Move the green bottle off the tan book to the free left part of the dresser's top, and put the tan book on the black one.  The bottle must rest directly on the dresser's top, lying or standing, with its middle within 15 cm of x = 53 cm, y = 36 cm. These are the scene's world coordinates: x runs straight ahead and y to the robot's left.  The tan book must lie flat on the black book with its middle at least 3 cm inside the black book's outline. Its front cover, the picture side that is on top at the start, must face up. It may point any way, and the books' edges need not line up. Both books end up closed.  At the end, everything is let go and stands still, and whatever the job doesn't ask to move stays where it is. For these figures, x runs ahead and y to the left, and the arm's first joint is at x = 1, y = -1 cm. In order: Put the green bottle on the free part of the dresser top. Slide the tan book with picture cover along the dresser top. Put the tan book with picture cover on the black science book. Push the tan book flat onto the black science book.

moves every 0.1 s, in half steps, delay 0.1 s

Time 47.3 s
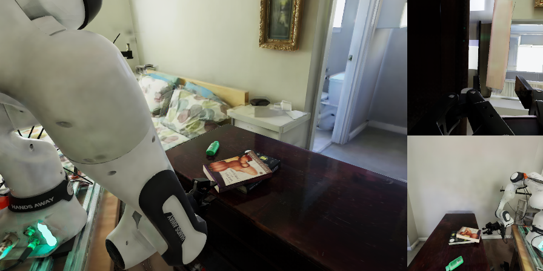C526 R501621400558521579513402517047e450494312

R487480484504498498533
R490482486502500497530
R491486489502500497521
R493488493502500497513
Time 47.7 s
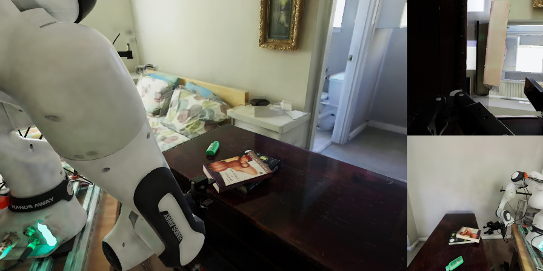C526 R500619398558521579513402516076e449493312

R493490495
R496490495
R496490495
R497492493
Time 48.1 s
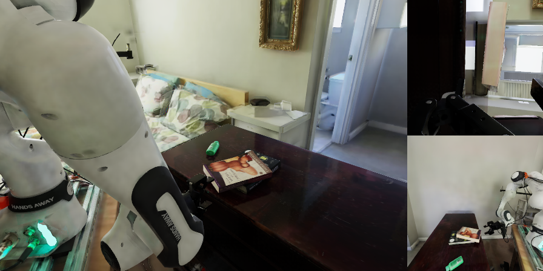C526 R500619398558520579512402516080e449493312

R498494496
hold
hold
hold
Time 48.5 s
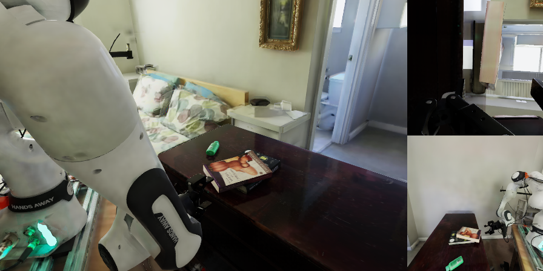C526 R499618397558519579512402515080e448493311

hold
hold
hold
hold
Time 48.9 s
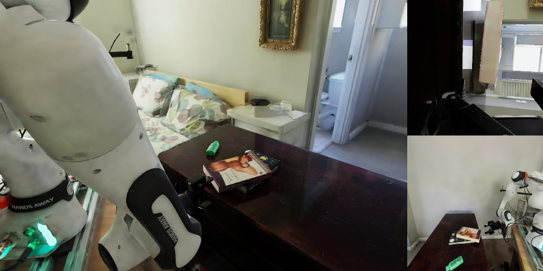C526 R499618397558519579512402515080e448493311

hold
hold
hold
hold
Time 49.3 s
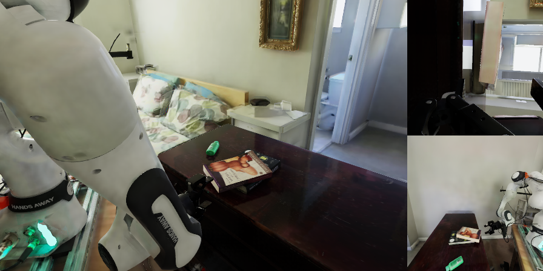C526 R499618397558519579512402515080e448493311

hold
hold
hold
hold
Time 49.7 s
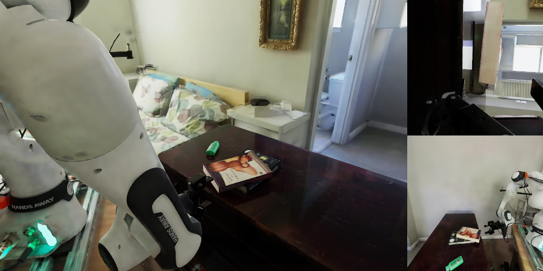C526 R499618398558519579511402515080e448493311

done
